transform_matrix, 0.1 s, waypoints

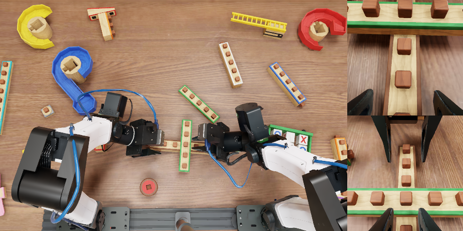R 208 -40 73, 7 84 -54, 100 -9 -1, 24. L 218 74 33, -7 -74 -67, -100 8 2, 56. Camera 26 42 910, 31 -2 -95, -1 -100 2
right matrix: 0.052 0.996 0.069 0.208 0.536 -0.086 0.840 -0.040 0.843 -0.007 -0.539 0.073; gripper: 0.024
left matrix: -0.039 -0.996 -0.074 0.218 -0.665 0.081 -0.742 0.074 0.746 0.020 -0.666 0.033; gripper: 0.056

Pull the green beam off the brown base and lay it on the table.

right matrix: 0.050 0.996 0.069 0.209 0.533 -0.085 0.842 -0.029 0.845 -0.006 -0.535 0.067; gripper: 0.023
left matrix: -0.033 -0.996 -0.080 0.218 -0.659 0.081 -0.747 0.064 0.751 0.028 -0.660 0.025; gripper: 0.055
